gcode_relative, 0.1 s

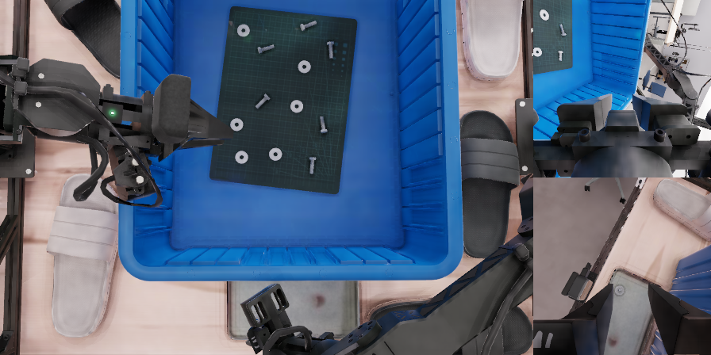R -303 17 190, -14 53 -83, 91 41 11, 31. L -31 60 274, -8 -90 -43, 9 -44 89, 27. Camera -118 -7 861, 6 2 -100, 0 -100 -2

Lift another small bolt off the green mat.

T1 G91 G1 X11.0 Y-4.7 Z17.1 A0.0 B0.9 C-0.4 S32.2
T2 G91 G1 X0.0 Y0.0 Z0.0 A0.0 B0.0 C0.0 S28.1
